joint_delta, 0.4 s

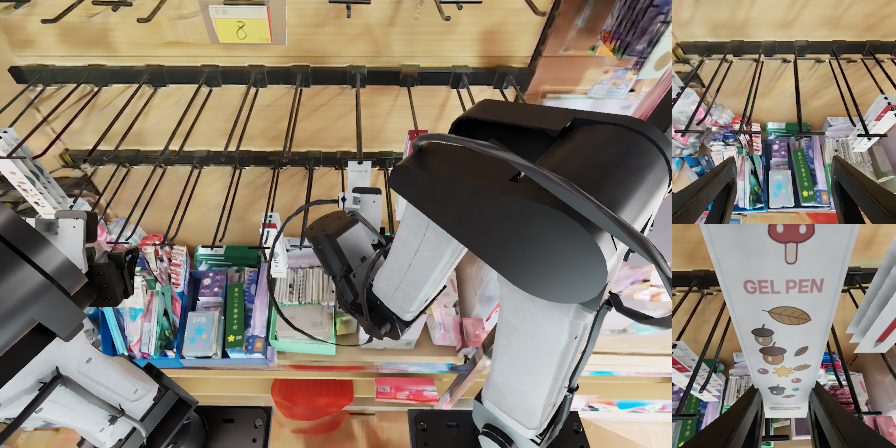R joints 46 105 21 46 40 26, 311 -25 527, 88 -1 -47, -1 -100 1, 32. L joints 59 81 13 24 49 37, 240 348 557, 89 2 -46, 2 -100 0, 63. Camera -82 -1 1051, 61 2 -79, 2 -100 -1

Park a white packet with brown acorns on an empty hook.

R496507504504490494468 L500500500500500500499
